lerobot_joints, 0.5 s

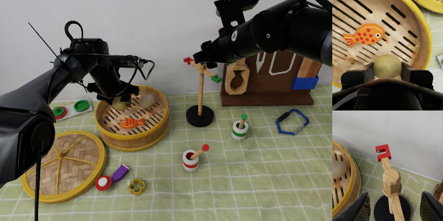R joints 25 108 -95 -7 31 12, 500 -70 239, 70 29 -65, 39 -92 1, 42. L joints -9 136 -122 -3 62 1, 542 182 73, 30 -8 -95, 21 98 -1, 44. Camera 18 20 539, 71 4 -70, -1 -100 -7
{"right_j1.pos": 25.4, "right_j2.pos": 107.6, "right_j3.pos": -95.0, "right_j4.pos": -7.2, "right_j5.pos": 31.3, "right_j6.pos": 11.7, "right_grip.pos": 42, "left_j1.pos": -9.2, "left_j2.pos": 136.2, "left_j3.pos": -122.3, "left_j4.pos": -2.6, "left_j5.pos": 61.9, "left_j6.pos": 0.6, "left_grip.pos": 44}

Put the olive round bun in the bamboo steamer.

{"right_j1.pos": 25.4, "right_j2.pos": 107.6, "right_j3.pos": -95.0, "right_j4.pos": -7.2, "right_j5.pos": 31.3, "right_j6.pos": 11.7, "right_grip.pos": 42, "left_j1.pos": -9.3, "left_j2.pos": 138.1, "left_j3.pos": -121.6, "left_j4.pos": -1.7, "left_j5.pos": 60.0, "left_j6.pos": 0.5, "left_grip.pos": 43}
